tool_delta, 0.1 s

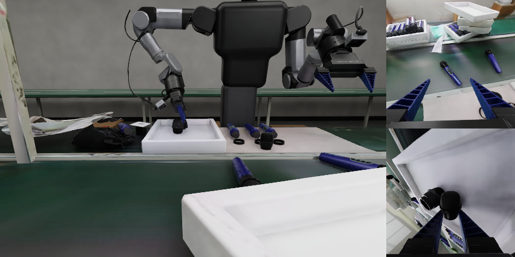R -43 211 882, 17 79 -59, 13 58 81, 38. L 476 43 620, -12 60 -79, -99 -1 15, 103. Camera 262, 0 26 97, 100 0 0

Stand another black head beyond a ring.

R497492489500500500462
